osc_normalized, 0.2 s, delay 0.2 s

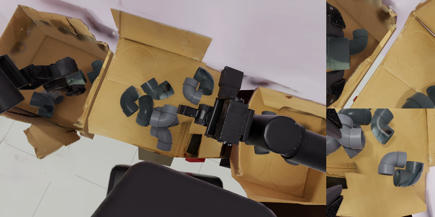R 323 -64 175, 25 17 -95, -14 -97 -21, 81. L 442 382 82, 40 -24 -88, -86 -43 -27, 57. Camera 161 28 864, 24 3 -97, 11 -99 0

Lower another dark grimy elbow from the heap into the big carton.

[0.019, 0.094, -0.024, 0.012, 0.016, -0.013, -0.96, -0.005, 0.024, -0.132, 0.002, 0.003, -0.001, 0.61]
